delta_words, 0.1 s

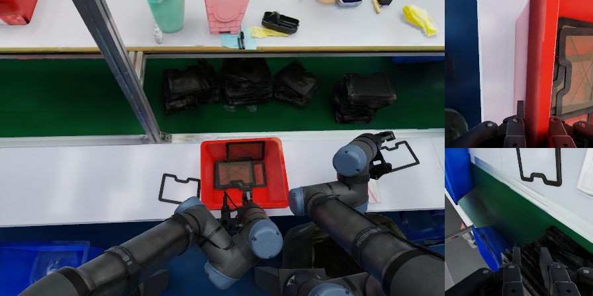R 569 748 363, 71 51 49, -59 81 0, 22. L 114 859 147, -3 91 42, -7 -42 91, 15. Camera 941, 4 92 38, 100 -4 0

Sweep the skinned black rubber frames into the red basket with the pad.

R right 0 close 1 L tipaway 0 open 29
